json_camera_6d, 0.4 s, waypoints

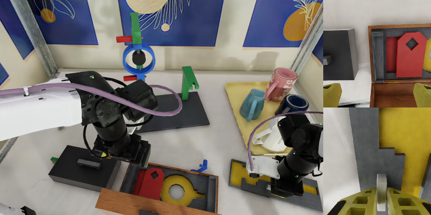R 324 229 582, 1 69 72, 31 -69 65, 9. L -95 132 526, 4 61 79, 97 17 -18, 76. Camera 606, -1 -70 -71
{"right": {"position": [0.324, 0.229, 0.582], "rotation": [-0.951, -0.214, 0.222, 0.308, -0.693, 0.652], "gripper": 0.009}, "left": {"position": [-0.095, 0.132, 0.526], "rotation": [0.243, -0.772, 0.587, 0.969, 0.168, -0.180], "gripper": 0.076}}

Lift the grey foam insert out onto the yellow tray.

{"right": {"position": [0.324, 0.232, 0.583], "rotation": [-0.951, -0.216, 0.220, 0.308, -0.685, 0.661], "gripper": 0.000}, "left": {"position": [-0.034, 0.169, 0.540], "rotation": [0.205, -0.703, 0.681, 0.979, 0.133, -0.158], "gripper": 0.076}}
